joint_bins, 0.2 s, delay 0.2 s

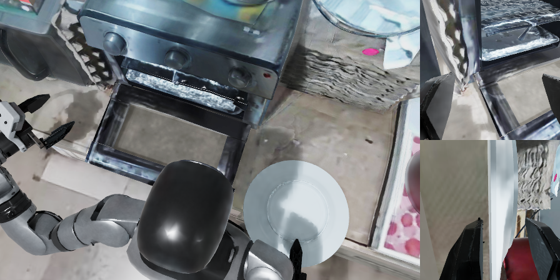R joints 48 -22 -1 7 -83 -21 -68, 75 -222 12, 99 17 0, 0 0 100, 37. L joints 29 54 85 -4 -40 42 -84, 158 358 215, 87 -43 -25, -44 -90 5, 80. Camera -3 -33 950, 27 9 -96, 32 -95 0

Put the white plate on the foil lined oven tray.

128 128 128 128 128 128 128 0 128 128 128 128 128 128 128 255
